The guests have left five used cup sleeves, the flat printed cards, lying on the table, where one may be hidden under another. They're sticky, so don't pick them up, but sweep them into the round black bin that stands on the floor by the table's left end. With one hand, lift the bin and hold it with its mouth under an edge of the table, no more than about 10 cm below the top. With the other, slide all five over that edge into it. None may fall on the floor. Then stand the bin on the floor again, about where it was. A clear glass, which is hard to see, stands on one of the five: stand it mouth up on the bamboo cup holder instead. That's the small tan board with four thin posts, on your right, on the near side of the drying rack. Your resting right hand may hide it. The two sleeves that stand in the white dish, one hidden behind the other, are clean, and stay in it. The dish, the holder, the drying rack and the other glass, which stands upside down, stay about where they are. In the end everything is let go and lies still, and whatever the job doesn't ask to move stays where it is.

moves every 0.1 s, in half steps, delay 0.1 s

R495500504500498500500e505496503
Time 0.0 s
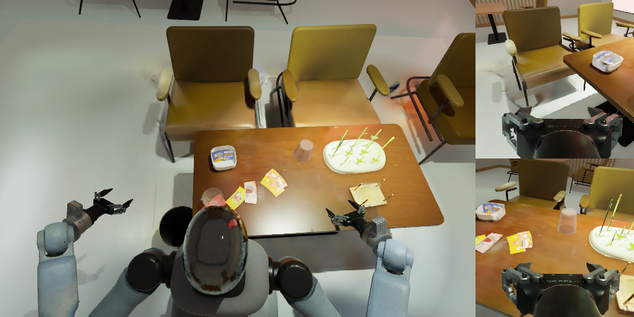C560 R609752347473557577594498535103e599721204 L386753354535558574591501457104e384727213

R486498515498492496500e521488515
R468498530496482491500e545474531
R451498543495474488500e562462548
R432502553494468487500e576454568
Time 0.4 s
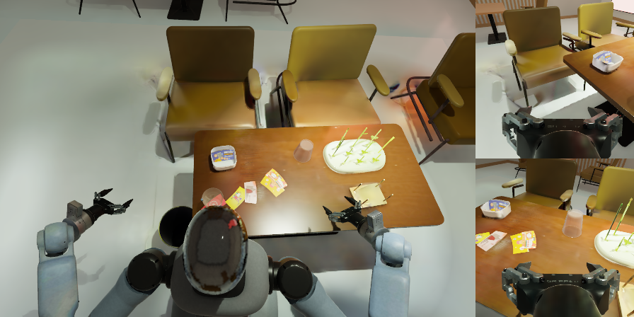C560 R604752352468560574590495543103e605718209 L386753354535558574591501457104e384727213

R412506560492462486500e585448589
R389512563491454488500e586446611
R369518558491450488500e582450629
R351526549492448490500e571458644
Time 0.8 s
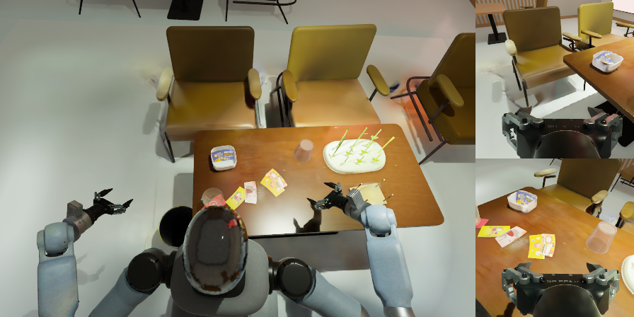C560 R584754363455567559573490567103e621708228 L386753354535558574591501457104e384727213

R334532535492444493500e557468656
R322536519492444498500e543478664
R318536502493446500500e526490666
R318534486493448505500e510504661
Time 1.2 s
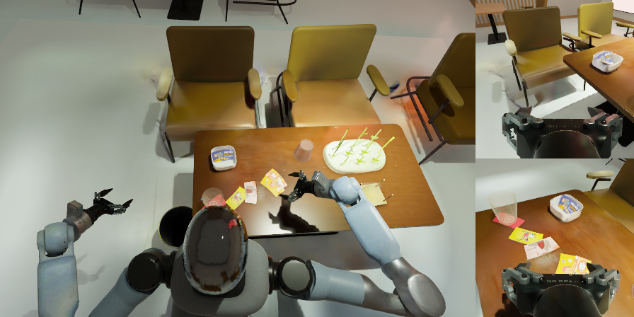C560 R549760369439571535542492590103e632702259 L386753354535558574591501457104e384727213

R327530471493450508500e495514650
R342526461493456508500e484522634
R362520454493462508500e477524614
R388512458496470507500e477524591
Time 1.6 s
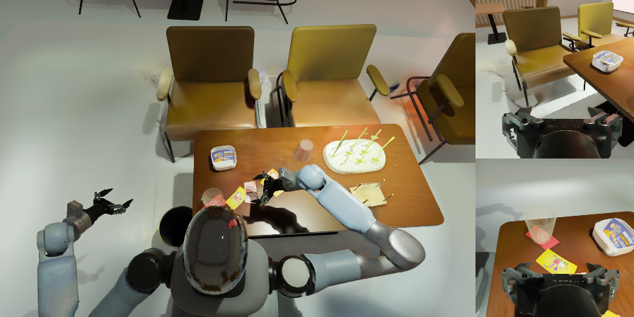C560 R515765362428569508509498600103e631705288 L386753354535558574591501457104e384727213

R418506466497478505500e479520564
R452504479498488503500e488512537
R482502492e495504513
hold
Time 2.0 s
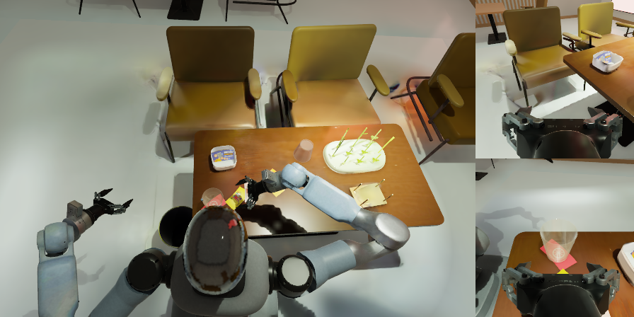C560 R500766356426567497496499600103e627708301 L386753354535558574591501457104e384727213

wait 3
R488506500
R478512501
R472514500
R481510501e492478521
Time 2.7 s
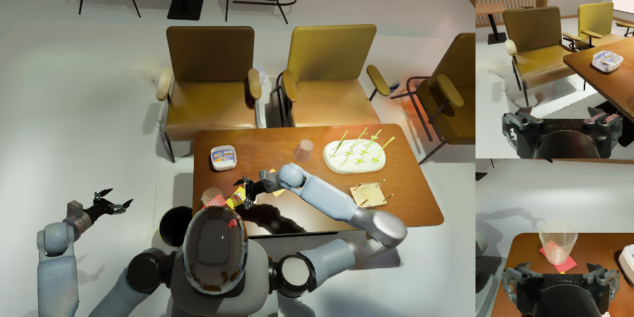C560 R497768357425567498496499600103e626708303 L386753354535558574591501457104e384727213

R481510501e492470521
R481512505
R474512501
R474512501
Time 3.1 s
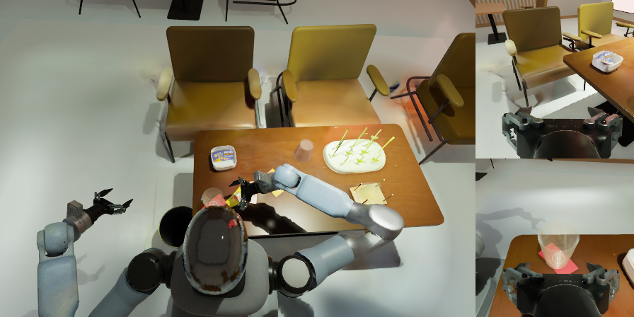C560 R492770357425567497496500600103e624706308 L386753354535558574591501457104e384727213

R481510501e491484520
R481510501e490478522
R479508504
R474510501
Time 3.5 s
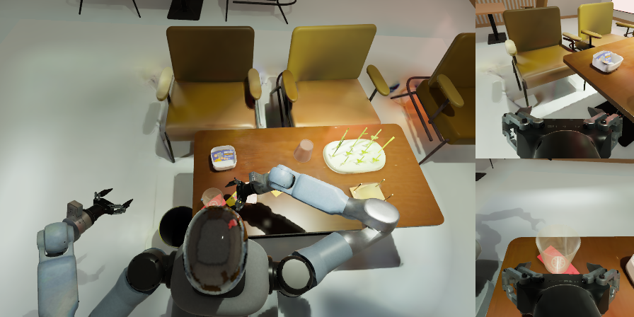C560 R488772357425567497496500600103e622704313 L386753354535558574591501457104e384727213

R477508500
R478510499
R475510499e486488524
R472510500e481484528
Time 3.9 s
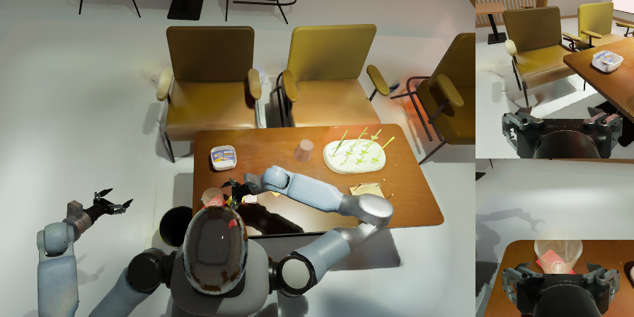C560 R483774356425566497496500600103e619705317 L386753354535558574591501457104e384727213

R478508501
R478506501
R474508501
R475508499
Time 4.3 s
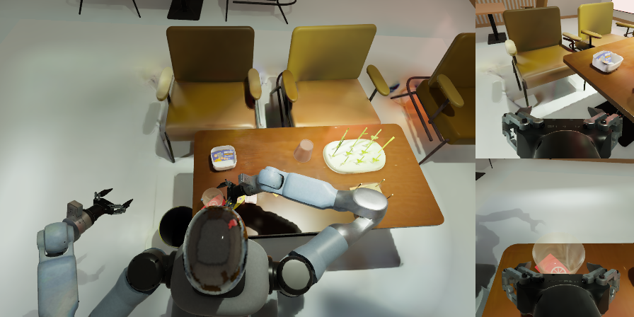C560 R478776356425567497496500600103e616703322 L386753354535558574591501457104e384727213

R488504500500500500468e490490513
R498502503502500501468e497488505
R502500504502500501476
R501500503500500500482
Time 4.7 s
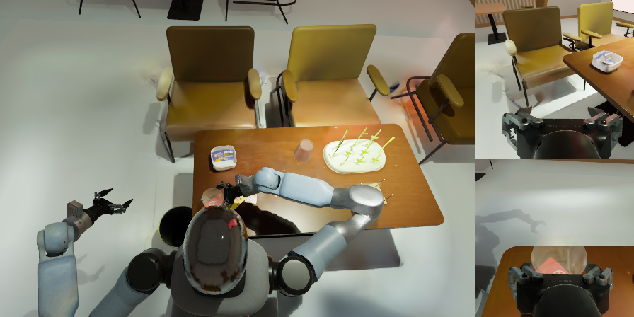C560 R475776356425566497496500600091e614703325 L386753354535558574591501457104e384727213

R501500503500500500482
R502500504500500500482
R502488504
R503476502
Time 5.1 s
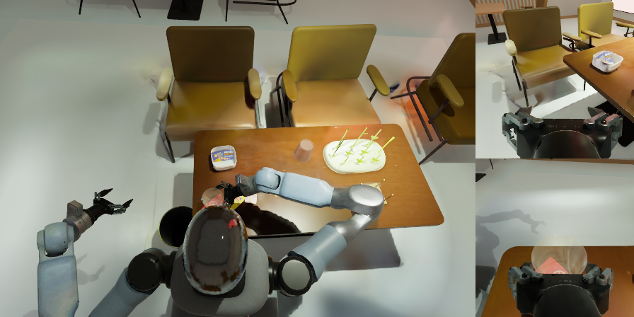C560 R475776356425566497496500600091e614702324 L386753354535558574591501457104e384727213

R503466502
R500472500
R505476499
R511474497e507472488
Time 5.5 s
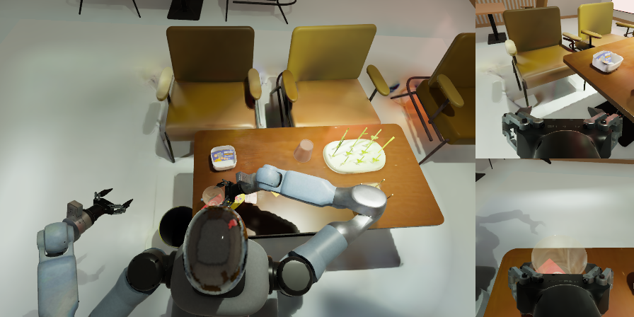C560 R476772356425567497496500600091e615700323 L386753354535558574591501457104e384727213

R514468499e509466484
R514468499
R514470499
R508482498
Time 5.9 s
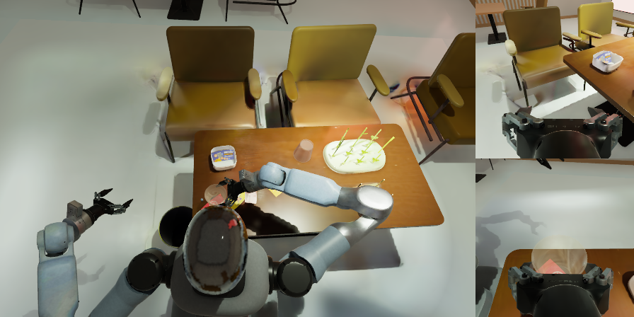C560 R479767356425567497496500600091e617696321 L386753354535558574591501457104e384727213

R509480501
R513476498
R513474501e507474483
R505484499e503478490
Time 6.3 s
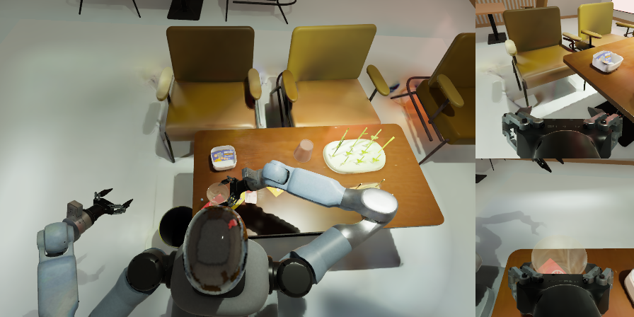C560 R482764357425566497496500600091e618694318 L386753354535558574591501457104e384727213

R501492498
R499496497
R499496497
R499496497
R499496497
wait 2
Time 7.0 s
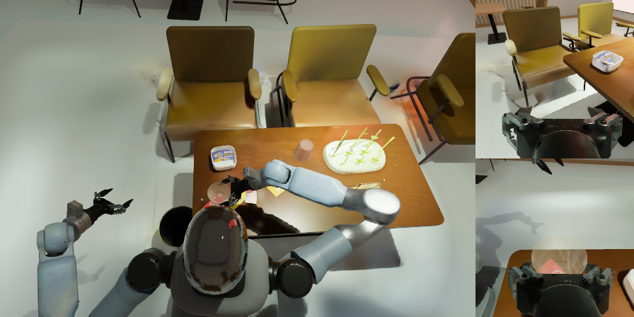C560 R482762357425566497496500600091e618692317 L386753354535558574591501457104e384727213

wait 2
R507498511502504501490e504504493
R530490543501512503490e516512477
R569484587500526504490e530522453
R618480627501540505490e542530425
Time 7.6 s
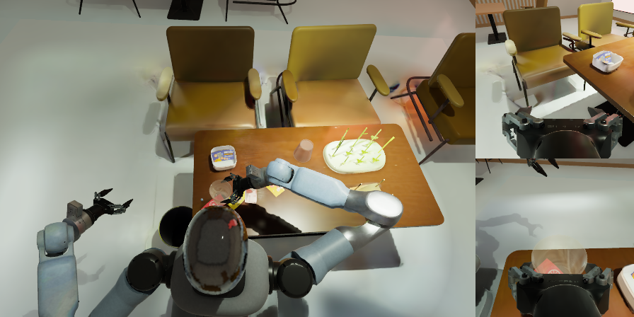C560 R486760362424565501501500600091e621693313 L386753354535558574591501457104e384727213

R669478648501550505490e549536401
R721478648500560504490e546536381
R776482634498568503490e540530364
R821484598496572502490e530522350
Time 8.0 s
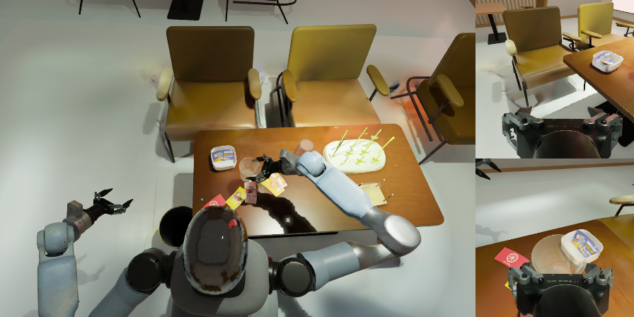C560 R523755389427562529536500593091e629699293 L386753354535558574591501457104e384727213

R706492549497544501490e514512409
R718490519497544501490e505504408
R781482484496556500490e497498378
R739490492498550496490e498498401
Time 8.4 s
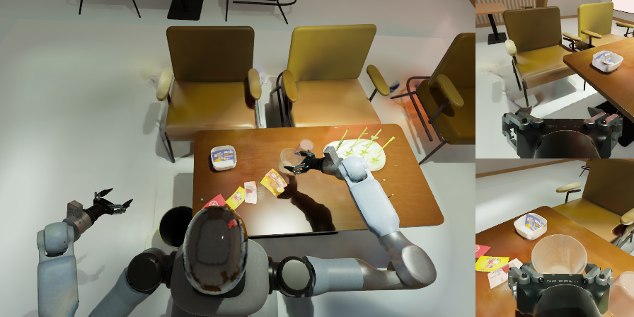C560 R573752398441562551567502574091e633702271 L386753354535558574591501457104e384727213

R712482459497542498490e490490415
R737472421497546498490e480482400
R708478439499542495490e483486418
R663476428498534496490e482486436
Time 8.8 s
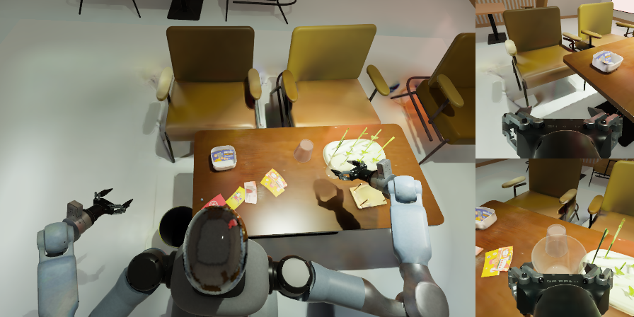C560 R623747388463564567588501547091e630700249 L386753354535558574591501457104e384727213

R652468411497532498490e477480436
R682462398497540494490e472478426
R602476437498524496490e484486460
R532492477498508499490e494494487
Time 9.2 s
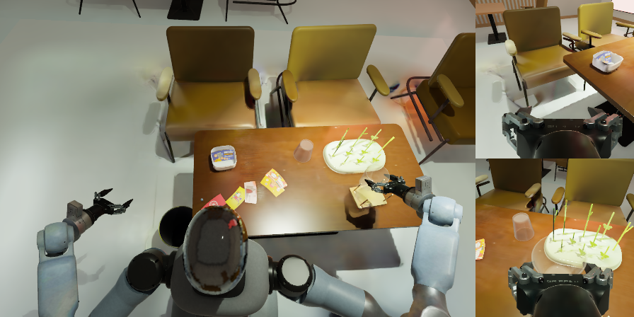C560 R652741372480566572596499527091e626697237 L386753354535558574591501457104e384727213

R506500494
hold
hold
R502504501
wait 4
R511506502
R521510503500504500490
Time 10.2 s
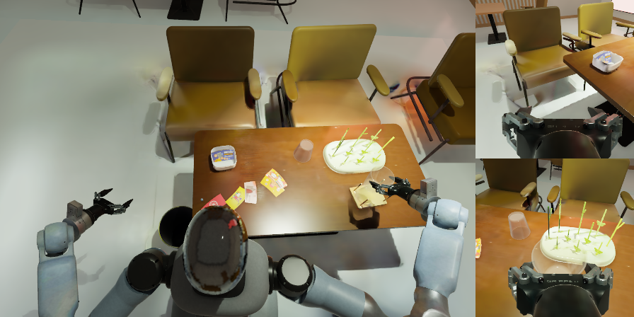C560 R655741371482566572597499525091e625696236 L386753354535558574591501457104e384727213

R527514505
R523512504e504520509
R521514503502504501490e505522507
R522512506
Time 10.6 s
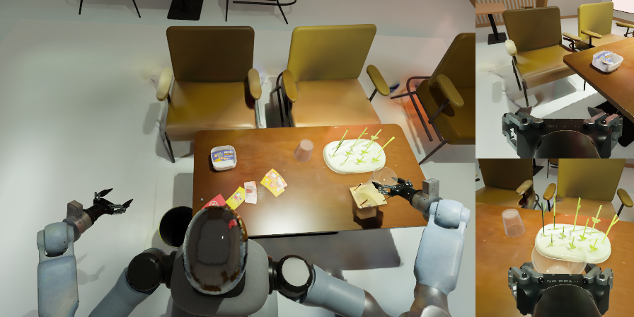C560 R660744371483567573597499523091e626698238 L386753354535558574591501457104e384727213

R522516506500504500490
R524516507
R523518504500504500490
R522516501
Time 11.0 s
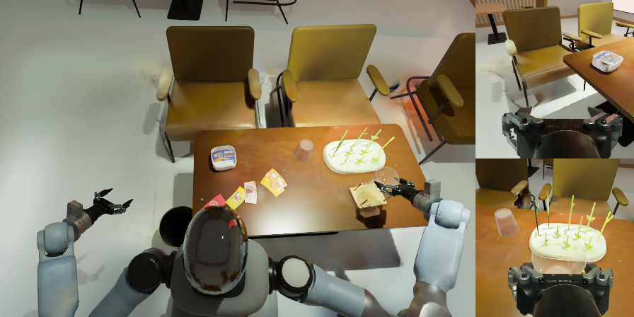C560 R664747373485566573598499520091e627699239 L386753354535558574591501457104e384727213

R513520501
R505526503
R503532502
R504530500e502512501
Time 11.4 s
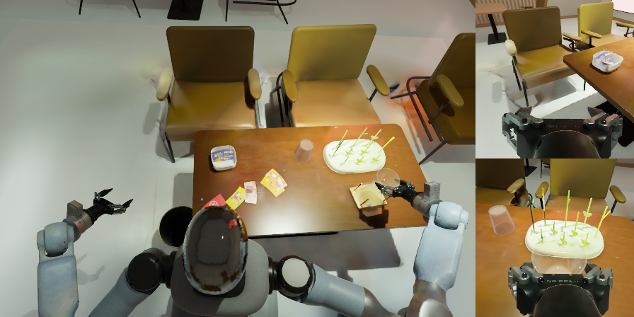C560 R666751373486566573598499519091e627699240 L386753354535558574591501457104e384727213

R504530500e502514501
R502526501
R499526502
R499528502
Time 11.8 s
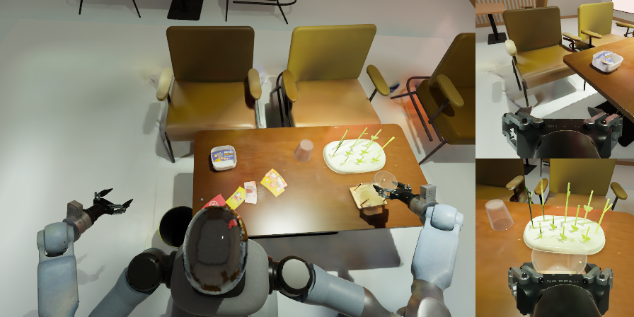C560 R667757373486567573598499519091e628701241 L386753354535558574591501457104e384727213

R499530502
R499530502
R500530500
R500530500
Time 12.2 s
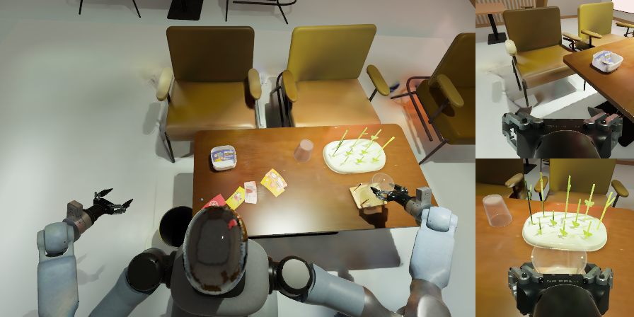C560 R667763373486566573598499519091e628701242 L386753354535558574591501457104e384727213

R500530500
R500528500
R500524500
R500522500
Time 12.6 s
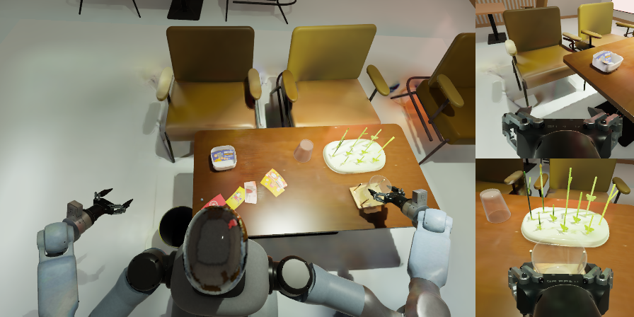C560 R667769373486566573598499519091e628701242 L386753354535558574591501457104e384727213

R500520500
R500520500
R500512500500500500514
R499506502500500500513e499510497
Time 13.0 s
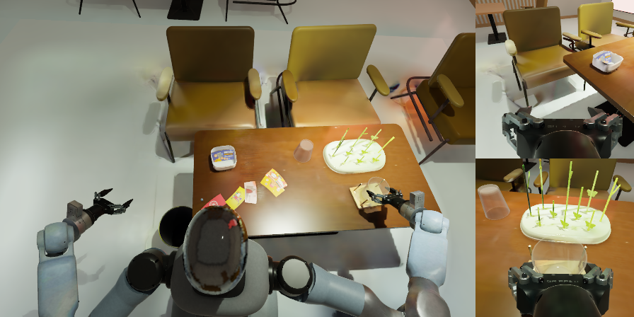C560 R667772373486566573598499519091e629701243 L386753354535558574591501457104e384727213

R497502501500500500511
hold
hold
R500504496
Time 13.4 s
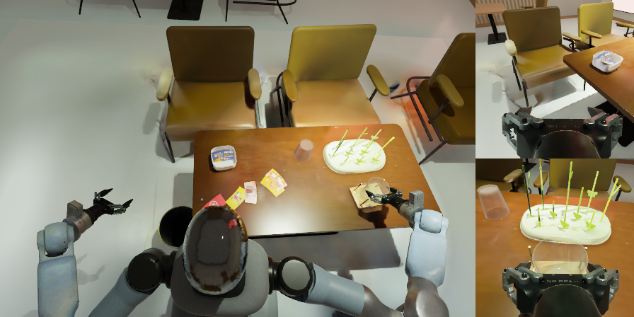C560 R667772373486566574598499519102e629702243 L386753354535558574591501457104e384727213

hold
R501492491
R504480486
R506474482
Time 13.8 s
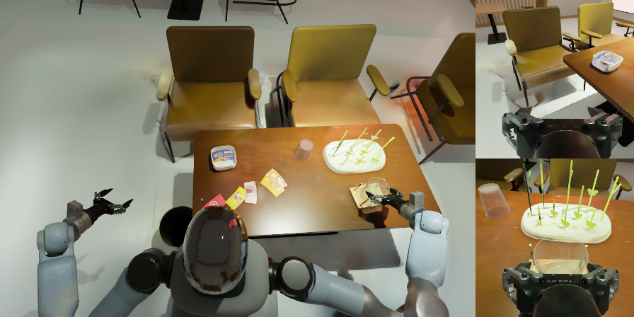C560 R667772372486567573598500519102e628702242 L386753354535558574591501457104e384727213

R503480488
R502482489
R501478487
R503474483
